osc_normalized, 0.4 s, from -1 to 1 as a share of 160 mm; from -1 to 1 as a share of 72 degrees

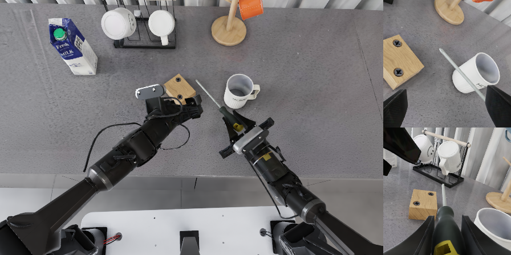R 308 -124 144, 86 49 -15, 51 -84 19, 27. L 350 7 167, 70 -44 -56, -9 -83 55, 78. Camera 66 1 789, 33 -2 -94, -3 -100 1

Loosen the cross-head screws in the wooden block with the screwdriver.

[-0.034, -0.172, 0.043, 0.534, 0.249, -0.086, 1.00, 0.273, 0.269, -0.396, 0.204, -0.287, -0.302, -0.97]
